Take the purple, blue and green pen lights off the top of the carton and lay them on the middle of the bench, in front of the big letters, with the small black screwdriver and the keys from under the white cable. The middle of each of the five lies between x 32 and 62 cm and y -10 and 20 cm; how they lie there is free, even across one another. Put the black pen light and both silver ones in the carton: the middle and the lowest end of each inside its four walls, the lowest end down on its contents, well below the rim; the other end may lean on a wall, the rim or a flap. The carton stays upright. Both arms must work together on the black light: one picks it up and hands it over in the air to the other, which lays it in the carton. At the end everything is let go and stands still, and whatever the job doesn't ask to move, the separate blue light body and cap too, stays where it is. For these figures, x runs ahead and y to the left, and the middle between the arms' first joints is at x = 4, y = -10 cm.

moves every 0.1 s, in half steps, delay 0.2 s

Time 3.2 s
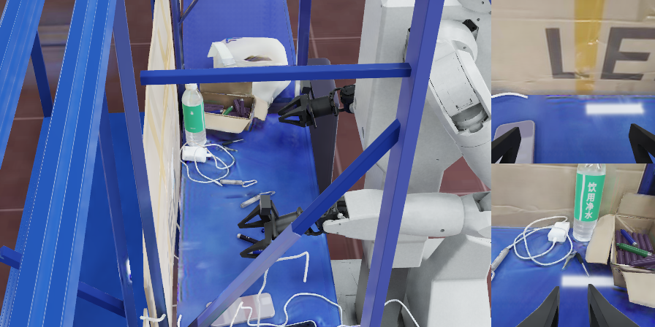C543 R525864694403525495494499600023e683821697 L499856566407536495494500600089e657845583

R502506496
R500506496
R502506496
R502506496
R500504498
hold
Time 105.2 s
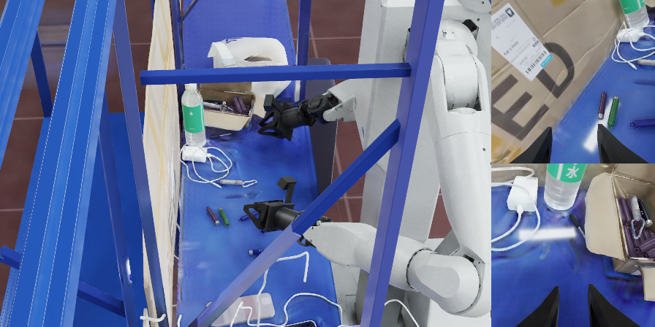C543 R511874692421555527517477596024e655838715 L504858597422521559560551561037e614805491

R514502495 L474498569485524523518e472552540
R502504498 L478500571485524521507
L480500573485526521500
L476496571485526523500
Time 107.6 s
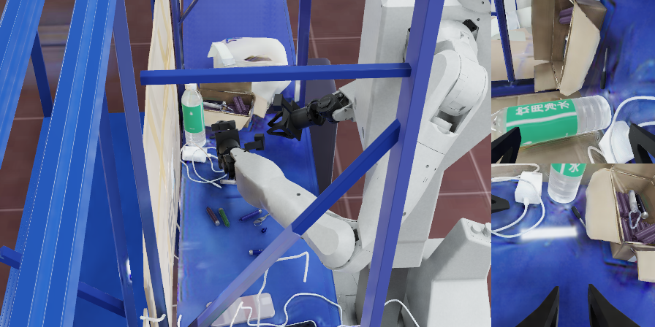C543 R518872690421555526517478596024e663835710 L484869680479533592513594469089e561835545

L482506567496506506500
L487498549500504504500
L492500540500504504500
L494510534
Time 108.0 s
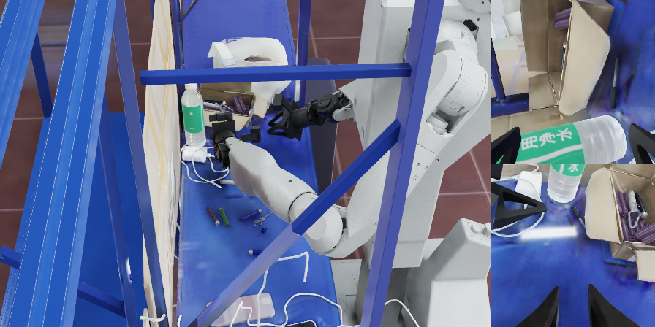C543 R518872690421555527517478596024e663835710 L482872693482535592509594466089e556837556

L494512530
L498506530500504502500
L499498520
L495498516
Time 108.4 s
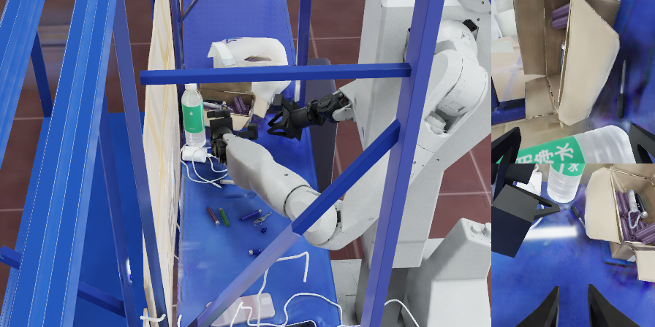C543 R518872690421555527517478596024e663835710 L481874698483535592508593465089e554837562

L495502514
L497506516
L501504520
L501504520
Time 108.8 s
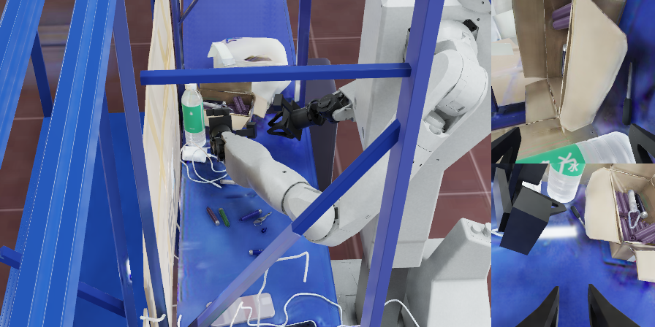C543 R518872690421555527517478596024e664835710 L480875701483535592507594465089e553837565

L499500516
L497498510
L498496506
L500498504
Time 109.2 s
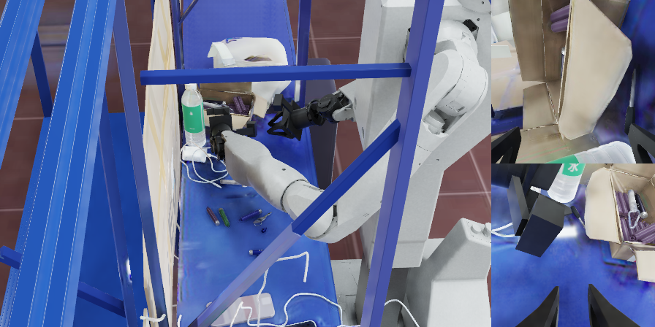C543 R518872690421555527517478596024e664835710 L480876703484535592507594466089e553837567

L500498504
hold
hold
hold
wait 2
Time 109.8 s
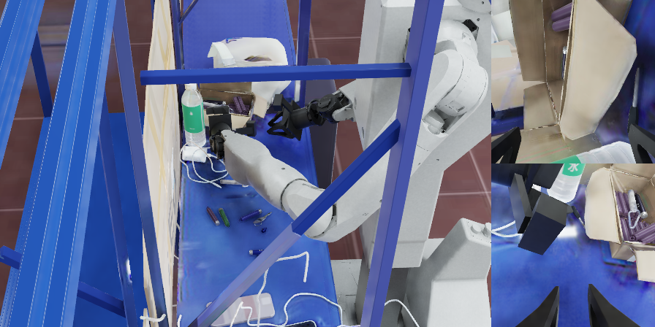C543 R518872690421555527517478596024e664835710 L480876704484535592507594466089e552837568

hold
L500502506
L497504510
L499504516
L499502516
L497502514
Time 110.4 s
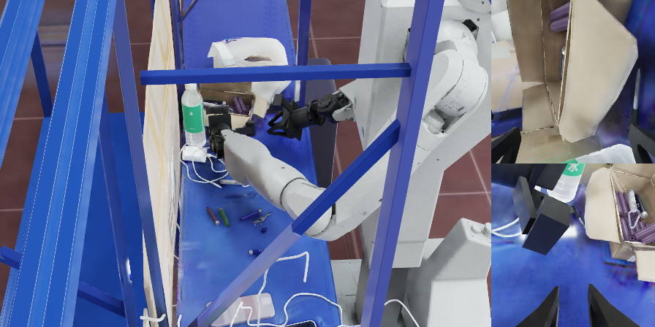C543 R518872690421555527517478596024e664835710 L479876705484535592507594465089e552837569

L495502514
L495504514
L497502514
L497502514
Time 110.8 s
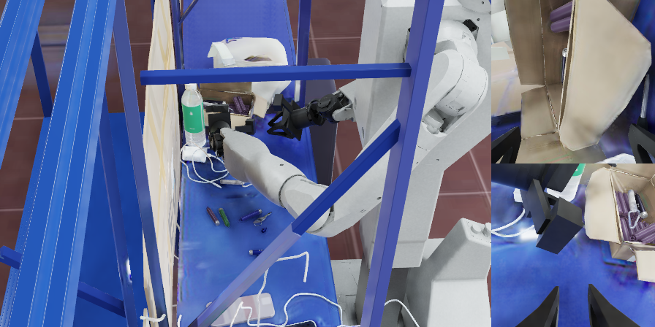C543 R518872690421555527517478596024e664835710 L479877708484535592507594465089e551837572

L497504514
L497504514
L497502512
L500500506
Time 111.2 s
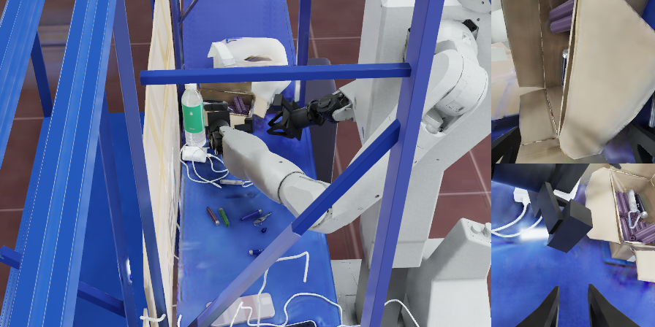C543 R518872690421555527517478596024e664835710 L478878710484535592507594465089e551836574

hold
hold
hold
L498502504
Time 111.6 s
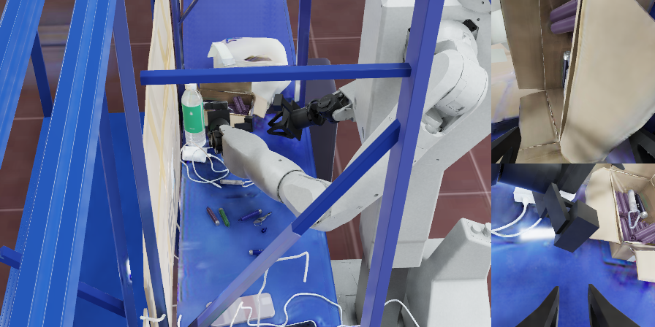C543 R518872690421555527517478596024e664835710 L478878711484535592506594466089e550836576

L495502510
L497502516
L499498514
L499498514
L497502514
L495504514
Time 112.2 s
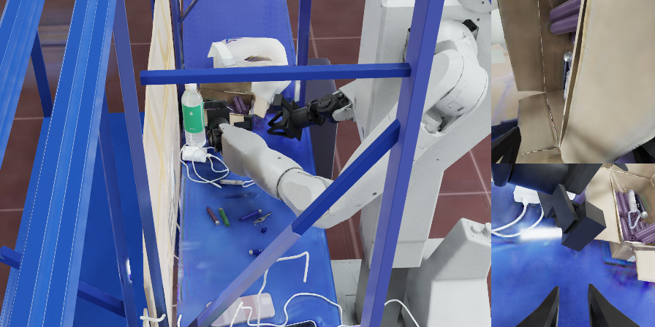C543 R518872690421555527517478596024e664835710 L478878713484535592506594465089e550836578

L497500512
L497498512
L497500514
L497500516
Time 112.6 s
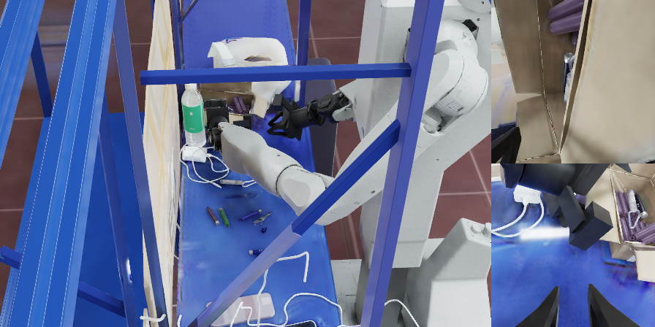C543 R518872690421555527517478596024e664835710 L477879716484535592507594465089e550836581

L499500510
L500502506
L498504500
L498506498
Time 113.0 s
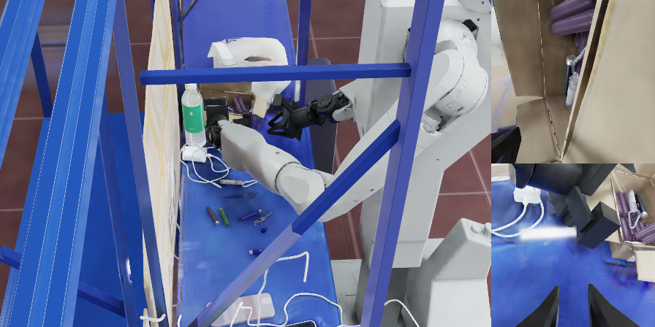C543 R518872690421555527517478596024e664835710 L477879718484535592506594466089e549836583

L500504500
L500504500
L502504502
hold
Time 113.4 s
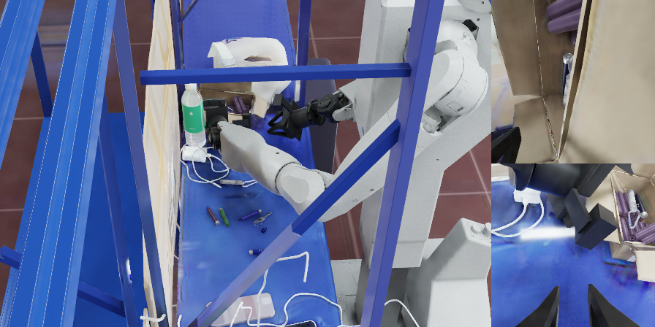C543 R518872690421555527517478596024e664835710 L477880718484535592506594465089e549836583

L502502502
L502502502
L500504500
L502504502
L502506502
L502506500
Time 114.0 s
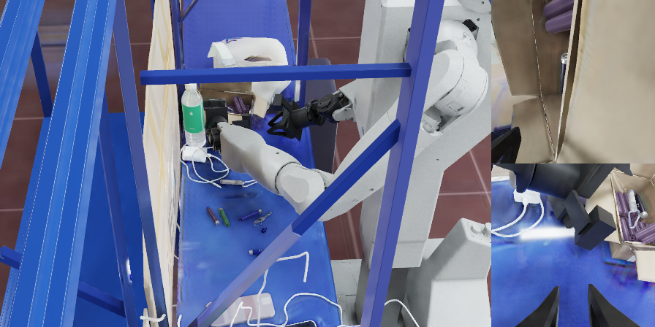C543 R518872690421555527517478596024e664835710 L476880718484535592506594466089e549836583

L502506500
L502504500
L502504500
L502504498
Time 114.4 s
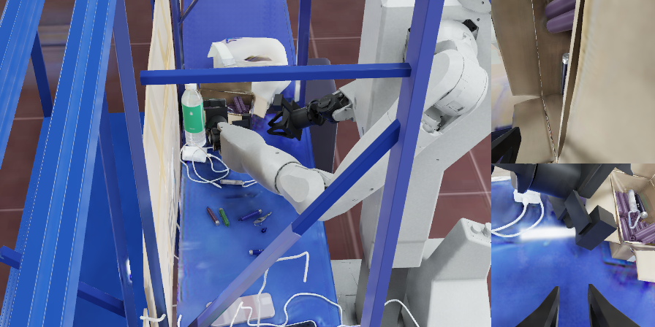C543 R518872690421555527517478596024e664835710 L476880718484534593506594466089e549836584

L502504498
L502504498
L502504498
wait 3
L500502500
L500504500
L500504500
L500504500
L500506498
L500506498
L500504500
L500504500
L500504498
L500504498
hold
L502502492
L505502482
L507502476
L506502472
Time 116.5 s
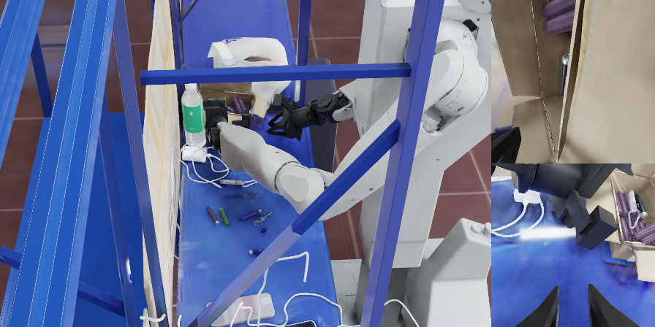C543 R518872690421555527517478596024e664835710 L477880718484534593506594466089e549835583

L501502480
L499502482
L501502482
L501502480
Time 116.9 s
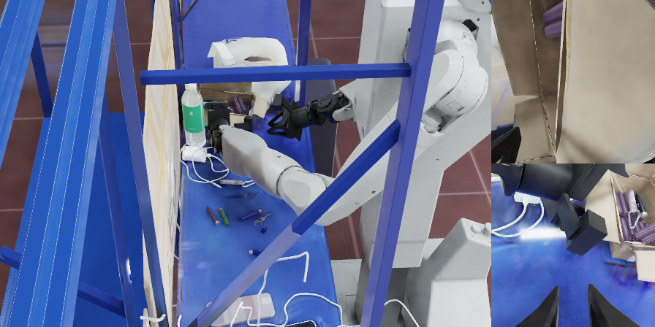C543 R518872690421555527517478596024e664835710 L478880715484534593505594466089e550836580

L501502478
L499502478
L499502478
L499502484
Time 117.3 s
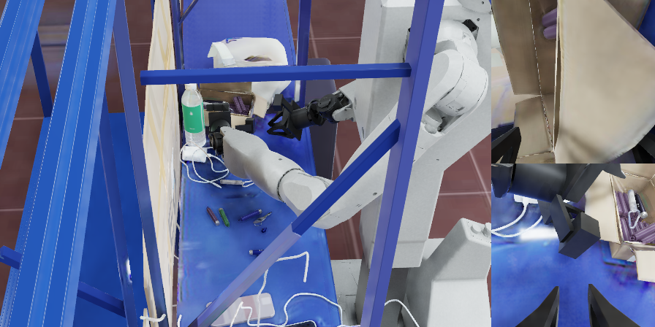C543 R518872690421555527517478596024e664835710 L479880713485534593505594466089e551836578

L497502490
L496502492
L498502494
L496502494
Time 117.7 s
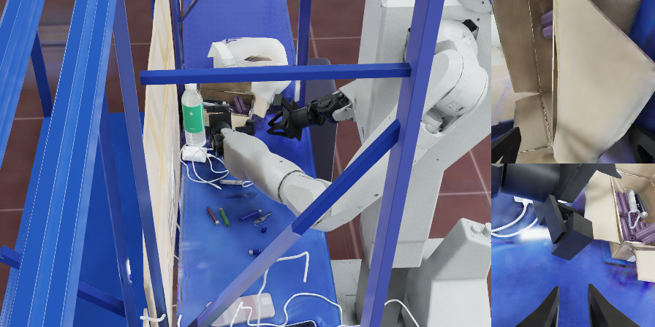C543 R518872690421555527517478596024e664835710 L479880711484534593505594466089e551837576

L496502494
L496502494
L498502494
L498502496
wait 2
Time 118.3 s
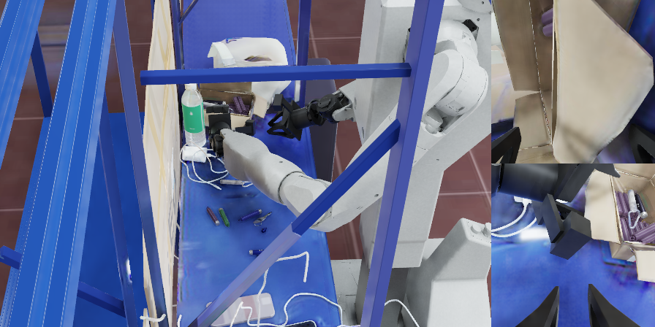C543 R518872690421555527517478596024e664835710 L479880711484534593506594466089e551837576

hold
L508502496498506500500
L518502493498514500500
L523502489498520500500
L523502489500520500500
L521502491500518500500
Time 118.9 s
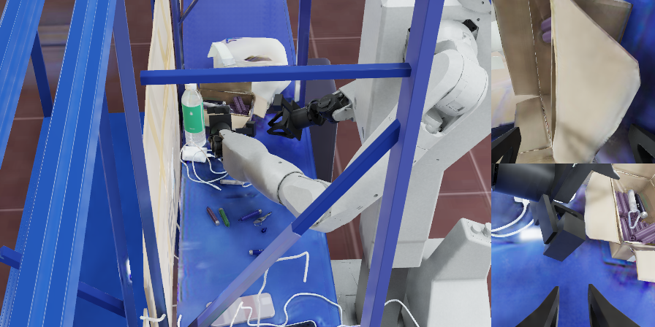C543 R518872690421555527517478596024e664835710 L481880710489534593504594466089e550836575

L521502491498518502500
L523502491498520502500
L523502491498520502500
L512502495500512502500
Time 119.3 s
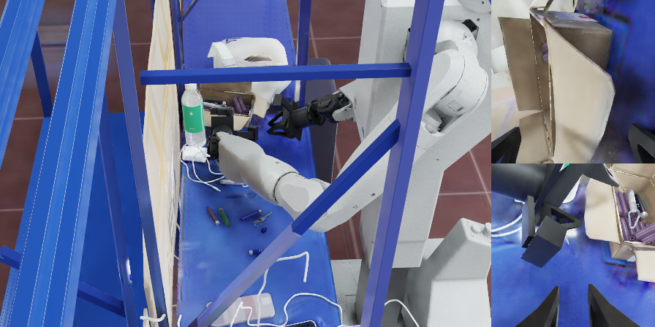C543 R518872690421555527517478596024e664835710 L485880708501534594500594466089e548834573

L506502498
L504492500
L504484500
L501474490e485486475
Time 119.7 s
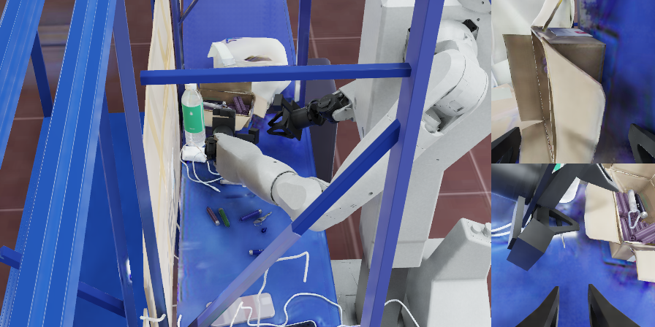C543 R518872690421555527517478596024e664835710 L487880707507534594497594466089e546833572

L497462482e482482465
L492458461
L485454453
L488464469
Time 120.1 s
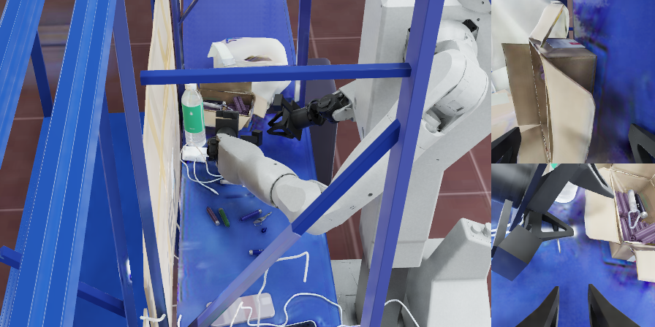C543 R518872690421555527517478596024e664835710 L490880704509537593498593463089e545832568

L493470478
L499466482
L503464484e486478471
L495470484e482476473
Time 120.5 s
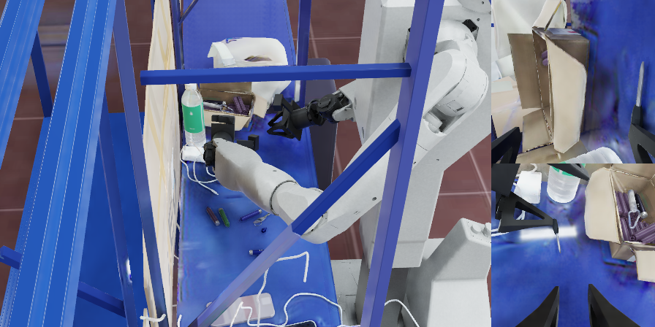C543 R518872690421555527517478596024e664835710 L487877695507538592498593462089e545830560

L491470489
L490468497
L498470502
L498472500
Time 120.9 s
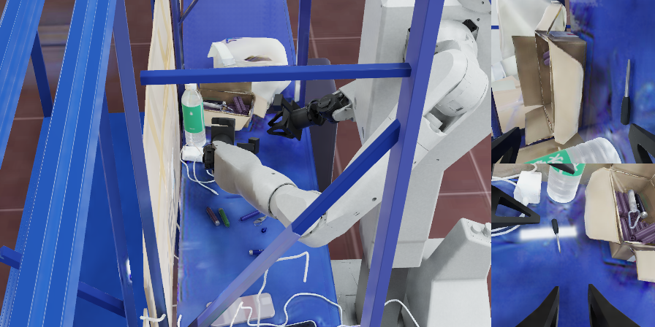C543 R518872690421555527517478596024e664835710 L487875690508538592497593462089e544827554

L498472496
L496472496e485480485
L496472500e481478489
L494474506
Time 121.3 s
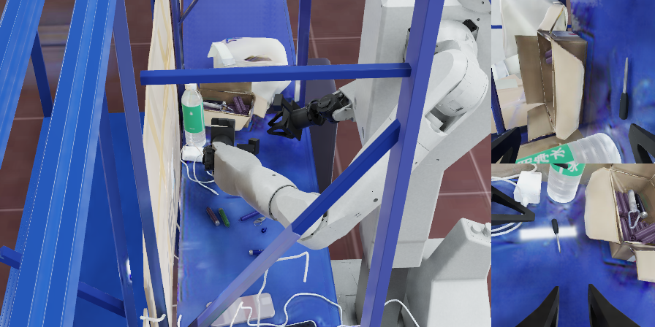C543 R518872690421555527517478596024e664835710 L487874687508537592498593463089e544826552

L493472512
L501476514
L501476514
L501476514
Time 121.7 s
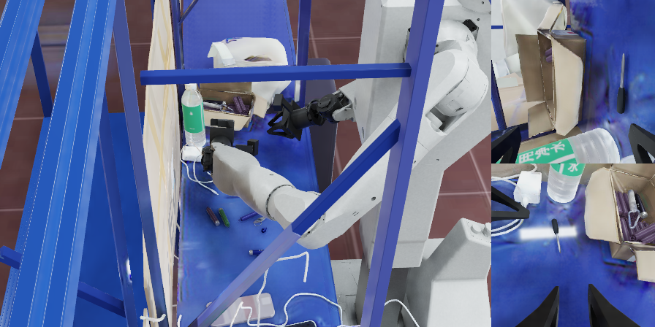C543 R518872690421555527517478596024e664835710 L486874686508538592497592462089e542824550

L499484510
L498490506
L498492506
L500494506
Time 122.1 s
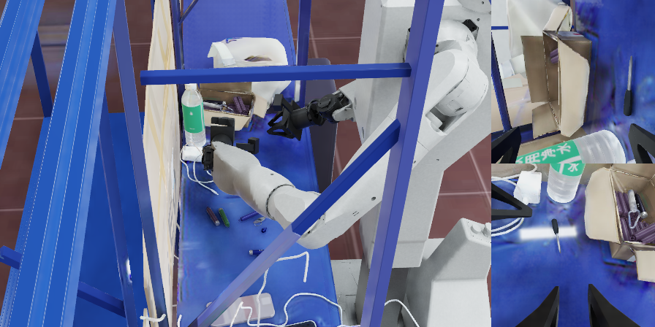C543 R518872690421555527517478596024e664835710 L487872687508536593497593464089e542824550

L502498504
hold
hold
hold
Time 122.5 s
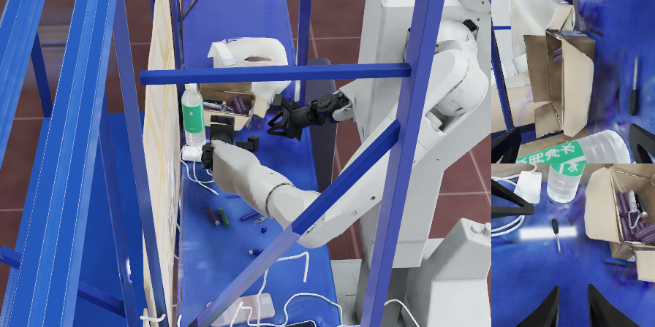C543 R518872690421555527517478596024e664835710 L487871688508536593497593464089e542824550

L505492478502496496500
L509484456502492492500
L510480434505488488500
L509492420503486488500
L513494419505486486500
L517490423505486486500
